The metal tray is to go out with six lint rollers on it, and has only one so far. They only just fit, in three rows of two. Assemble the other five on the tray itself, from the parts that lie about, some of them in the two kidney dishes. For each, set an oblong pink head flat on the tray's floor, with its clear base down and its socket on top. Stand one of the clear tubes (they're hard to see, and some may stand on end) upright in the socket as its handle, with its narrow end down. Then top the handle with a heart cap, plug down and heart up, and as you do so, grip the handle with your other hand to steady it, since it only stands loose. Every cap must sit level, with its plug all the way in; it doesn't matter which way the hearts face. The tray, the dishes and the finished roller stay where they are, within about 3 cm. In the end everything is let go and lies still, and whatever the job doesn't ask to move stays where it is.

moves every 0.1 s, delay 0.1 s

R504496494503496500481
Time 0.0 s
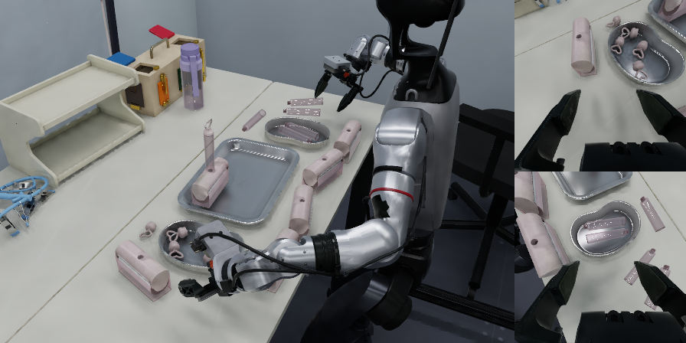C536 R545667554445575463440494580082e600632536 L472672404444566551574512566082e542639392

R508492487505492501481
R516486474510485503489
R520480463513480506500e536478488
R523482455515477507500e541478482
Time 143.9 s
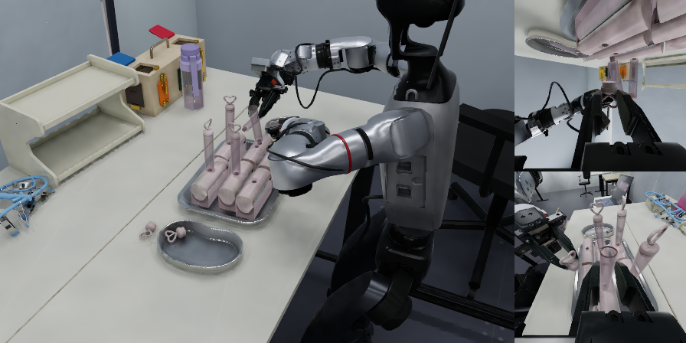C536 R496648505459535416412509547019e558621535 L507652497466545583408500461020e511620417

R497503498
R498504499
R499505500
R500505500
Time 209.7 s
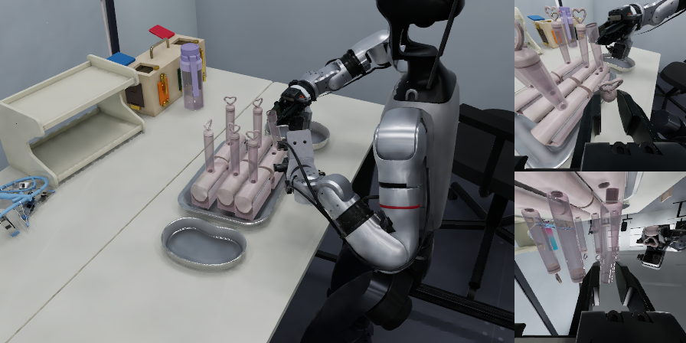C536 R506648498441518422578489438019e573620541 L516657475488529595599496513021e554658407

L497496497501497503490
L496496497501497503490
L496496497500498503490
L496496497500498503490
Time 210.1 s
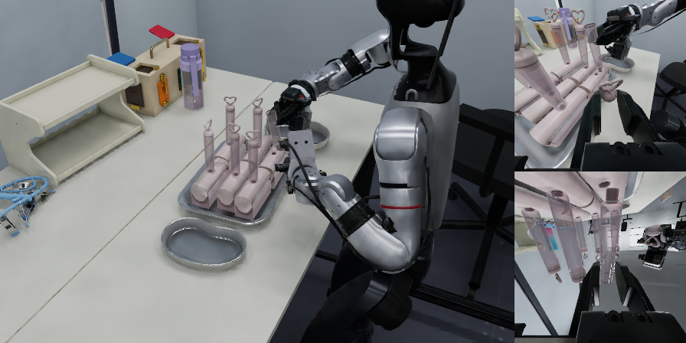C536 R506648498441518422578489438019e572620541 L517657475488529595599497514021e555658407

L497498498
L498499499
hold
hold
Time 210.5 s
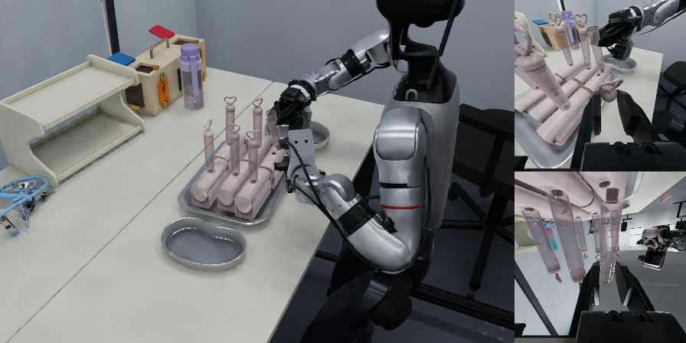C536 R506648498441518422578489438019e572620541 L516656475486528595599499515021e555658407

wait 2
R501501500
R501501501499500499490
R499502500
R496504499
R496505498
R496506498
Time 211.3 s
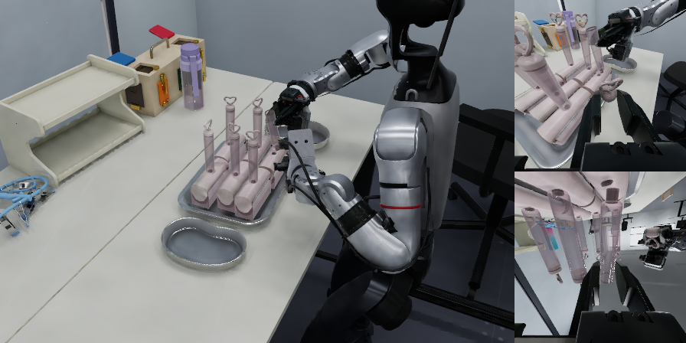C536 R505648498440518422578488438019e572620541 L516656475485528595599499515021e555658407

R497505499
R497505499
R499505500
R499505500
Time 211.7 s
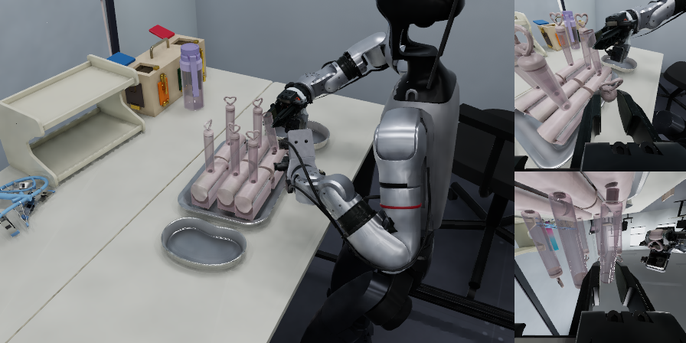C536 R503649498440518422578488438019e570621540 L516656475485528595599499515021e555658407

R501504500
R501503499
R501502500e498497500
R501502500
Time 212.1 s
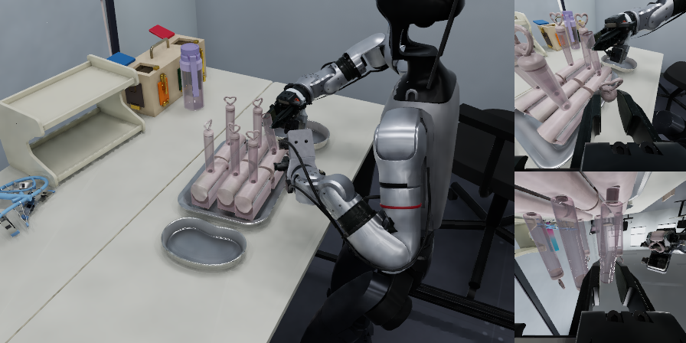C536 R503650498440518422577488438019e570622540 L516656475485528595599499515021e555658407

R501502500
R501502499
hold
hold
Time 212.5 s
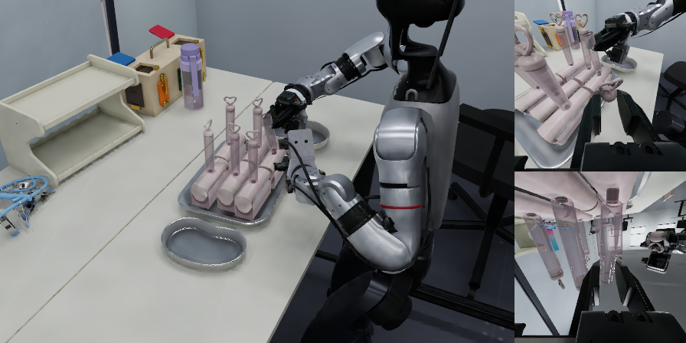C536 R503650498440518422578488438019e569621540 L516656475485528595599499515021e555658407

hold
hold
hold
R500502499501500499490
R499502499
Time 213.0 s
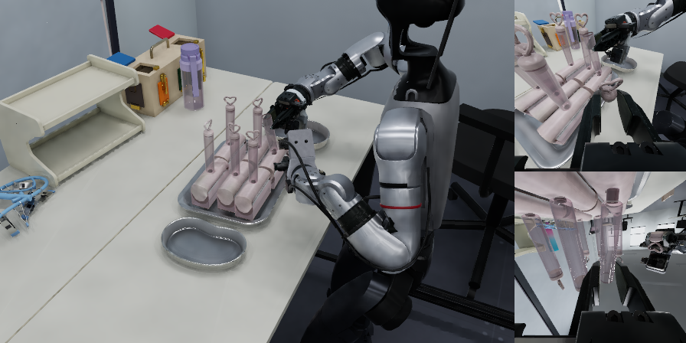C536 R503650498440518422578488438020e569621540 L516656475485528595599499515021e555658407

R500503499
R500503500
hold
R500500500 L497493503
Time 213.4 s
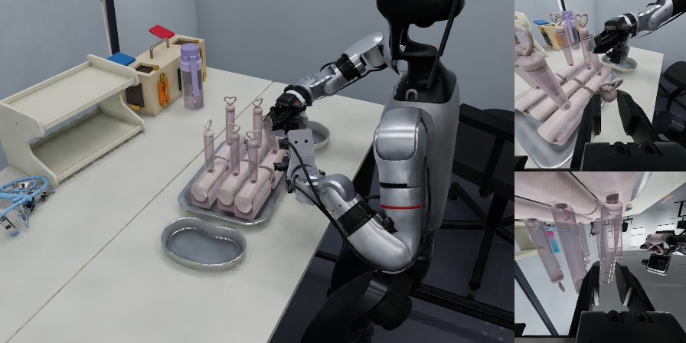C536 R503651498440519422577487438020e569621540 L516656475485528595599499515021e554658407

R500500499 L495485507501501500490
R500500499 L490469515502502501490
R501501500500499502490 L487460519502503501490e444494521
R502500501499500505490 L485456524501502502490e436487529
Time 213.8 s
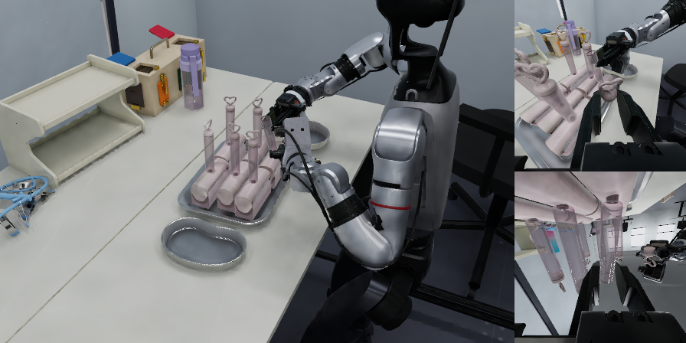C536 R503651498440519422577488438020e569622540 L513648479486525596599502514021e545658412

R504500501498500507490 L486459525499501502490
R505500501497500509490 L486463534498499507490
R506500501497499510490e499507498 L484469541496497510490
R507501502497500511490e498508498 L485496544493498508490
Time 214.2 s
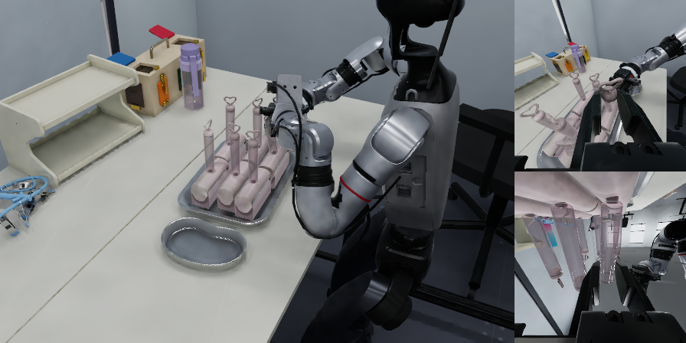C536 R504651498439511421578493438020e570624539 L508630490486522597599512512021e525652424

R507501503497500511490 L483521542491499505490
R504501503497501507490 L491533526494500502490e503502494
R502501502 L500529511497500502490
L505518501
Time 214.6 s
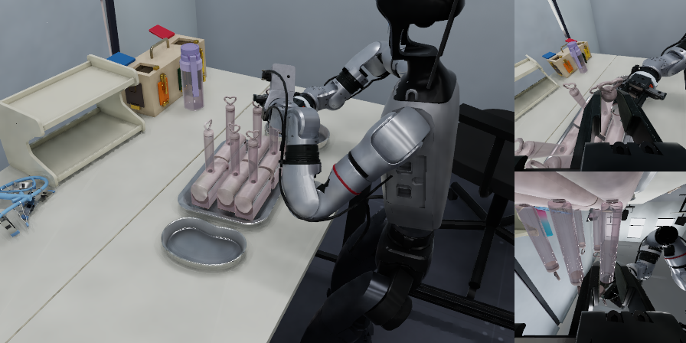C536 R506651498439502421579500439020e569627539 L504637502483529594598518512021e521649430

L506508501
hold
L498498500
L497496500
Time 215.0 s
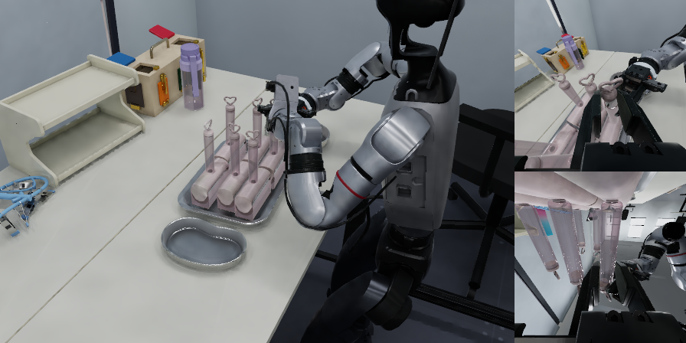C536 R506651498439501421579500439020e569627539 L507641502485530594598518510021e523651427

L497497500
L497497500
L497497500
L497497500
L498497500
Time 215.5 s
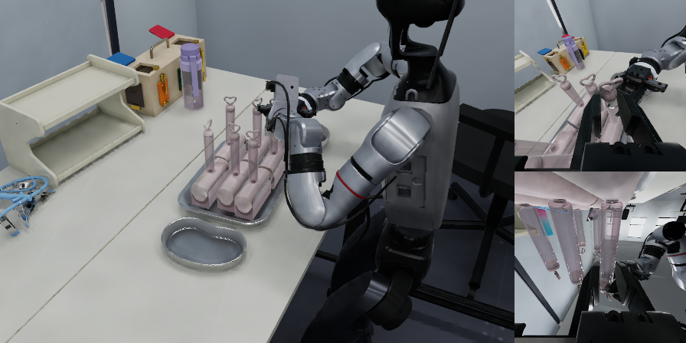C536 R506651498439501421579500439020e569627539 L506641502484529594598518511021e523651427

L498498500
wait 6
L501502500499500500490
L502504498497499500490
L502506498
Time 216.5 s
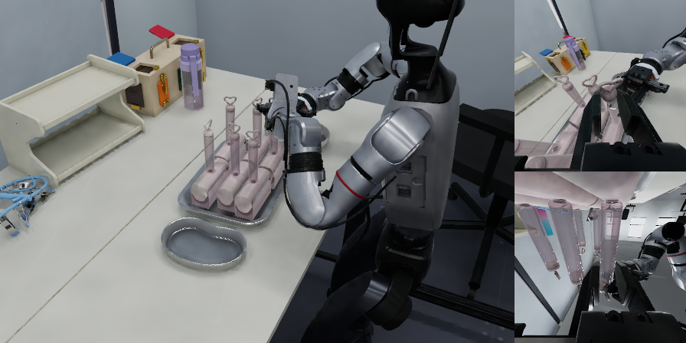C536 R506651498439501421579500439020e569627539 L506641502483529594598519511021e523651427

L503506499
L503506500
L503506500
L503504500
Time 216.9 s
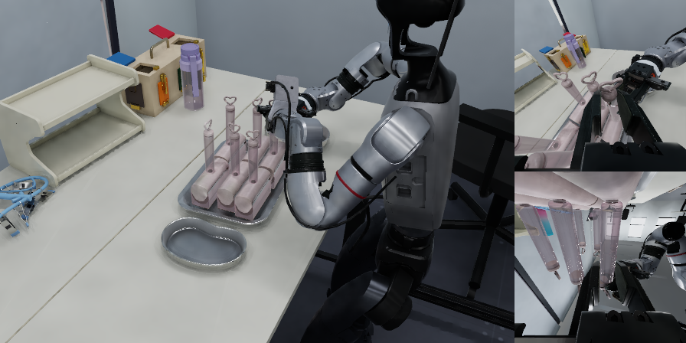C536 R506651498439501421579500439020e569627539 L506642501482531593597519512021e523651427

L502503500
L502503500
L502503500
L502503500
L502502500
hold
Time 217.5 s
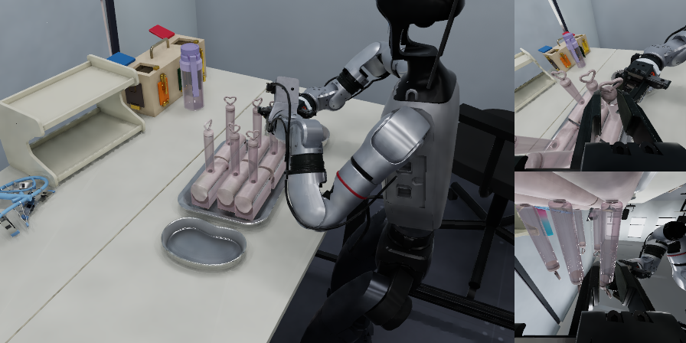C536 R506651498439501421579500439020e569627539 L506643501482531593597519512021e524651426

hold
hold
hold
L500502500
L501504500
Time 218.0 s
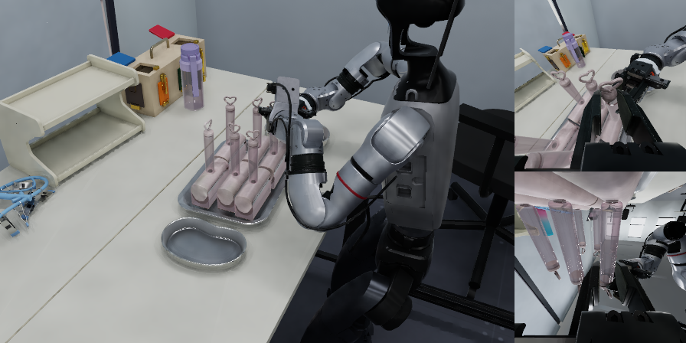C536 R506651498439501421579500439020e569627539 L506643501483531593597519512021e524651426

L500504500
L500503500
L500503499
L501503499
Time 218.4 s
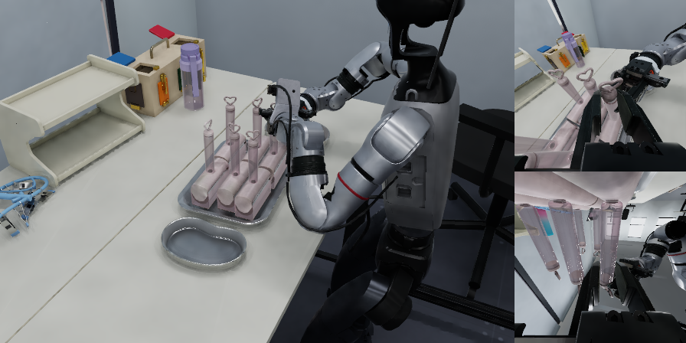C536 R506651498439501421579500439020e569627539 L507644501483531594597520512021e524652426

L502503499499500498490
L502504498498500496490
L502505499495500491490
L501505499493500486490
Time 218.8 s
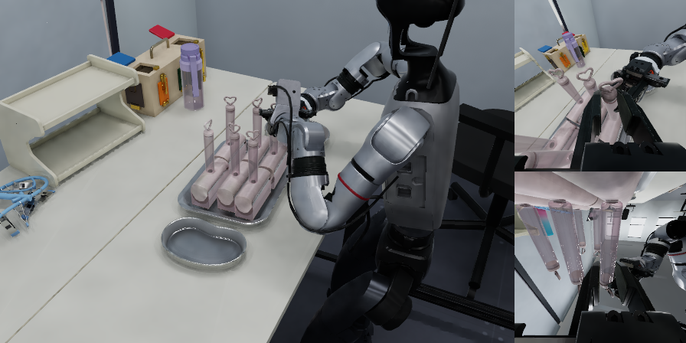C536 R506651498439501421579500439020e569627539 L507644501483532593598518512021e524652426

L499505499492500484490
L499504500492500483490
L499503500495500489490
L499503499497500494490
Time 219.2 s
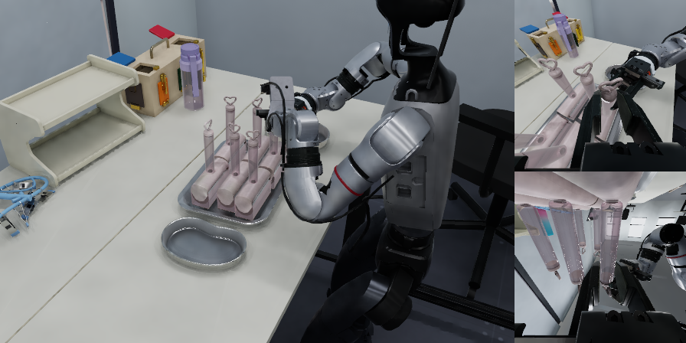C536 R506651499438501421579499438020e569627539 L507645501489542590599501511021e522650432

L500503498499500497490
L500503498
L499503499
L500503499
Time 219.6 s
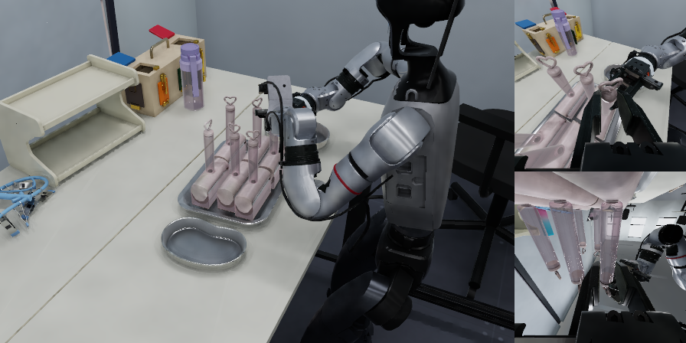C536 R506651499438501421579499438020e569627539 L507645501490542590599500511021e522650433

L500503499
L500503499
L500502499
L500502499
L500502499
hold
L500502500
L500502501
L500503501499500501490
L500504501
L500503501
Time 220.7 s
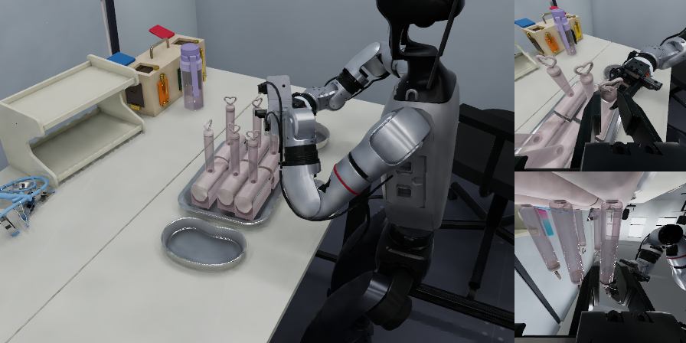C536 R506651499438501421579499438020e569627539 L507645501490542590599500511021e522650433

L500503500
L501503500
L501503500
L500503500
L500503500
L500503500
L500503500
L500502500
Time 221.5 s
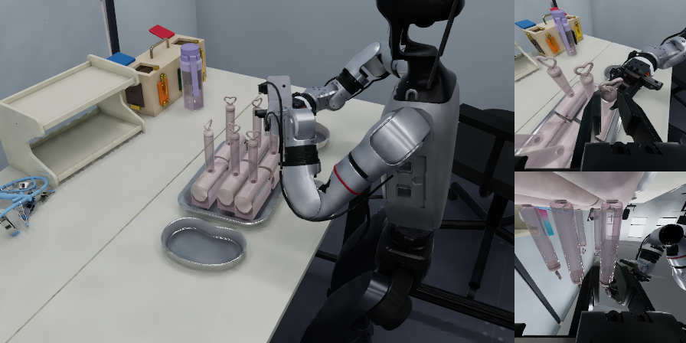C536 R506651499438501421579499438020e569627539 L507645501490542590599500511021e522650432

L500502500
L500502500
L501502500
L501502500
R500500500500499500514 L500502500499500500514
R500500500500499500513 L500502500499500500511
R499499500500500500509 L500499501501500500506
